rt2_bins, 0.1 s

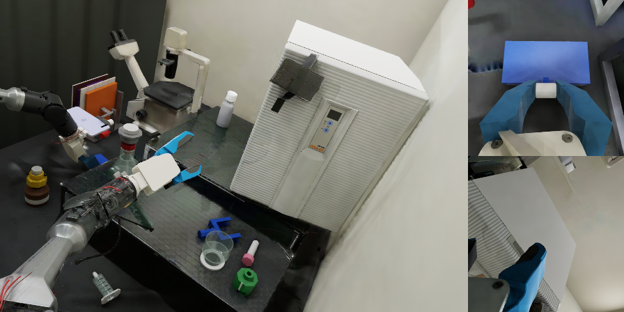R 375 -274 348, 99 -15 4, 11 82 56, 60. L 475 102 48, 50 -11 -86, -21 -98 0, 24. Camera -253 -536 786, 83 21 -51, 40 -87 29

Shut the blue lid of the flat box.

0 128 128 128 128 128 128 126 128 128 128 128 128 128 255
